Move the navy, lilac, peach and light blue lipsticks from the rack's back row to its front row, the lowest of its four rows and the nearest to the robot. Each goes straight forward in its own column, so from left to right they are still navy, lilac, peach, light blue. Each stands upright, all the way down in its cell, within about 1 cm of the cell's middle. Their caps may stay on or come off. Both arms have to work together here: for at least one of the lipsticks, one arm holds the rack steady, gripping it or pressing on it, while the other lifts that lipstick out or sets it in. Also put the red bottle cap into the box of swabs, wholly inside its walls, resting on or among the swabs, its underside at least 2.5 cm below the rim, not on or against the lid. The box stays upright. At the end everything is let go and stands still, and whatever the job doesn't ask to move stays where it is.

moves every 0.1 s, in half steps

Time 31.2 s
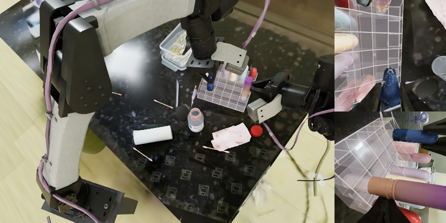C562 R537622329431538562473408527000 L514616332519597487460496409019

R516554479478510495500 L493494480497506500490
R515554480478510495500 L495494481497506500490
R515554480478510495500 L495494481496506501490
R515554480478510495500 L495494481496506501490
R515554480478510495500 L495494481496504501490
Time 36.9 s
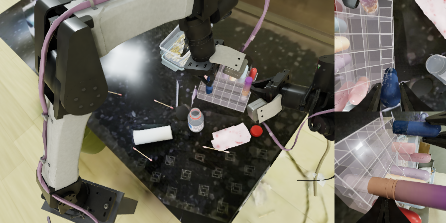C562 R537622329431538562473408527000 L513616329519597484456494410019

R515554480478510495500 L511516507503498495490
R515554480478510495500 L511514507503498495490
R515554480478510495500 L511512504503500495490
R515554480478510495500 L511510504
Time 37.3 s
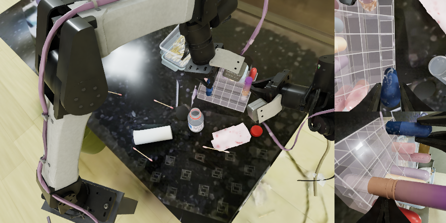C562 R537622329431538562473408527000 L513619329519597484456494410019

R515554480478510495500 L508510504
R515554480476510494500 L507510502503500497490
R515554480476510494500 L506514500
R515554480478510495500 L504518499
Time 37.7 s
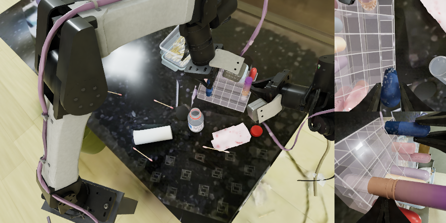C562 R537622329431538562473408527000 L513619329519597484456494410019

R517554480478510495500 L504522499
R517554480476510494500 L504526499
R515554480478510495500 L504530499
R515554480478510495500 L504534499
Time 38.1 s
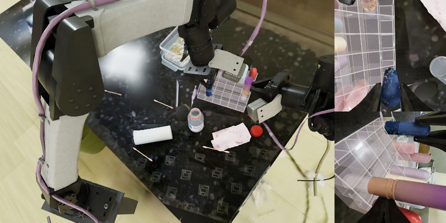C562 R537622329431538562473408527000 L513619329520597486456496410019

R515554480478510495500 L506536500
R515554480478510495500 L506538500
R515554480478510495500 L507540502
R515554480476510494500 L508542504502498499490
R515554480478510495500 L509544505
R517554480478510495500 L511548507
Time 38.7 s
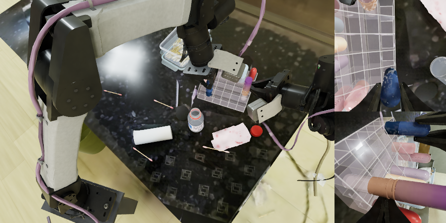C562 R537622329431538562473408527000 L513619329522597486456496410019

R517554480478510495500 L511552507
R515554480478510495500 L508556506
R515554480478510495500 L507556505
R515554480478510495500 L504558505
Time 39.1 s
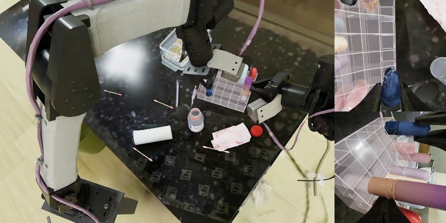C562 R537622329431538562473408527000 L513619329523596486457497410019

R515554480478510495500 L505558506
R516554479476510494500 L505558506
R515554480478510495500 L505558506
R515554480478510495500 L505558506
R515554480478510495500 L505558506
R515554480478510495500 L505558506
R515554480476510494500 L505558506
R515554480478510495500 L505558506
R516554482478510495500 L505550506
R517554480476510494500 L505542506
R515554480478510495500 L505534506
R515554480478510495500 L505526506
R516554482478510495500 L505520506500500506490
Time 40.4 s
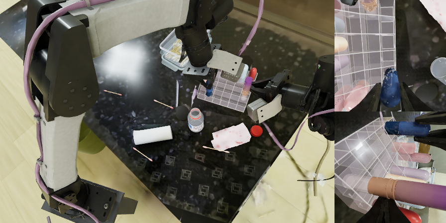C562 R537622329431538562473408527000 L513619329523596486457497410019

R516554482478510495500 L506512508
R515554480478510495500 L506504508
R515554480476510494500 L505484503
R515554480478510495500 L505464503
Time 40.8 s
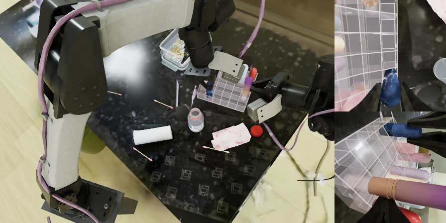C562 R537622329431538562473408527000 L514621330521597485457495410019

R516554482478510495500 L504468502
R515554480478510495500 L503478500
R515554480478510495500 L503484500
R515554480478510495500 L504484499
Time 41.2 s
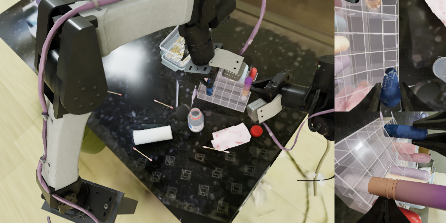C562 R537622329431538562473408527000 L514620330521597485457495410019

R515552480478510495500 L504484499
R515554480478510495500 L504484499
R515554480476510494500 L503486500
R515554480475510495500 L503490500
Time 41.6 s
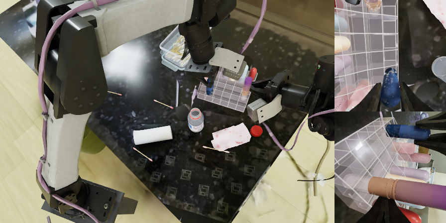C562 R537622329431538562473407527000 L514619330521597485457495410019

R515554480475510495500 L503492500
R516552482475510495500 L503494500
R515554480475510495500 L503494500
R515552480478510495500 L503494500
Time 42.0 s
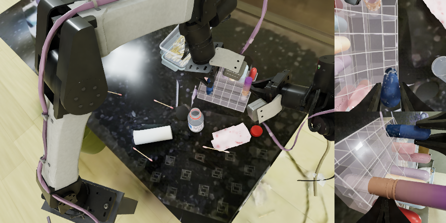C562 R537622329431538562473407527000 L514619330520597485457495410019

R515554480475510495500 L503494500
R515554480475510495500 L503494500
R515552480475510495500 L503494500
R515554480475510495500 L503494500
R515554480475510495500 L503494500
R515554480475510495500 L503494500
R515554480475510495500 L503494500
R515554480475510495500 L503494500
R515554480475510495500 L503494500
R515554480475510495500 L501494502
R515554480475510495500
R515554480475510495500
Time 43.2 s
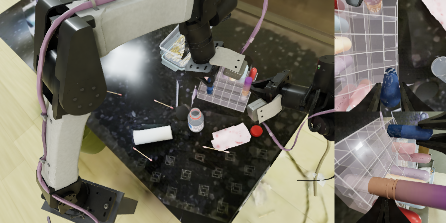C562 R537622329431538562473407527000 L514618330521597486457496410019

R515554480475510495500
R516554482475510495500
R515554480475510495500
R515552480476510496500 L500508500
R515552480475510495500 L500518500
R515554480475510495500 L500520500
R515554480475510495500 L497524497498500501490
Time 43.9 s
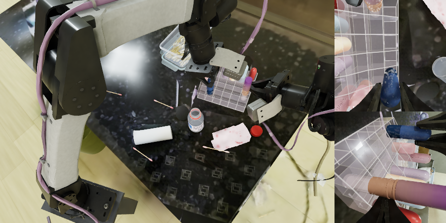C562 R537622329431538562473407527000 L514619330521597486457496410019

R515554480475510495500 L496524495
R515554480475510495500 L495526494
R515552480475510495500 L495526494
R516554482475510495500 L496524495
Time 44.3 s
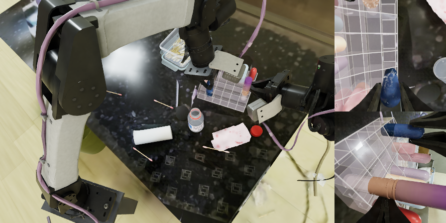C562 R537622329431538562473407527000 L514621330520597486457496410019

R515554480475510495500 L497522497
R515554480475510495500 L499520498
R516552482476510496500 L497520497
R515554480475510495500 L500520500
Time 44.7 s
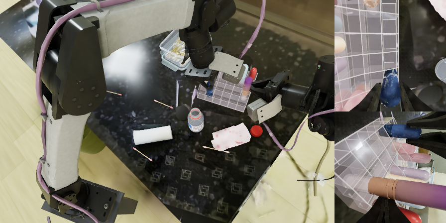C562 R537622329431538562473407527000 L514622330521597486457496410019

R515554480475510495500 L503522503502500499490
R516552482476510496500 L504526505
R516552482478510495500 L504528505
R515554480475510495500 L503532503
R515554480475510495500 L501536502
